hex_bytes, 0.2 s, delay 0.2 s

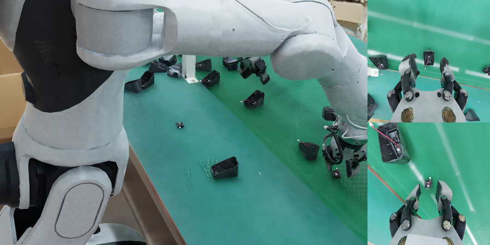R 393 679 847, 5 94 33, 99 0 -13, 39. L 234 600 1206, 40 87 30, 60 0 -80, 55. Camera 696, 0 54 84, 100 0 0

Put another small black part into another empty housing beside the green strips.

7E480B849800800800AF5800800800800800800887
